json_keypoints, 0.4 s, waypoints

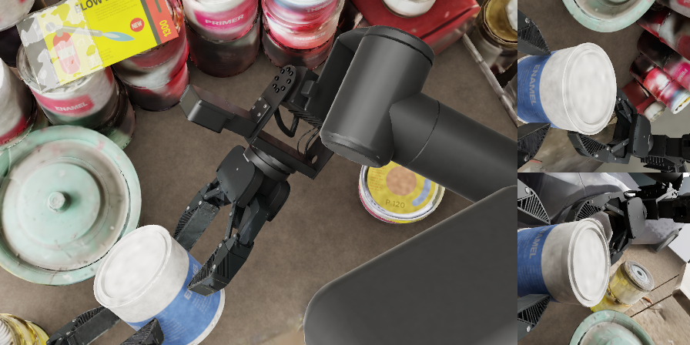R 262 125 195, -40 81 -44, 75 1 -66, 82. L 229 197 193, 28 -84 -46, -53 -53 66, 80. Camera 105 100 1107, 24 -10 -96, -40 -92 0
{"right": {"points": [309.7, 28.0, 247.0, 224.3, 124.6, 228.4, 300.4, 125.5, 161.0]}, "left": {"points": [195.2, 298.0, 248.1, 202.6, 170.1, 226.2, 256.0, 223.4, 160.7]}}

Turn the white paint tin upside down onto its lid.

{"right": {"points": [311.5, 24.5, 240.0, 234.3, 126.9, 237.9, 283.2, 121.9, 161.4]}, "left": {"points": [192.7, 289.3, 242.6, 214.4, 162.2, 241.7, 244.7, 202.8, 162.3]}}
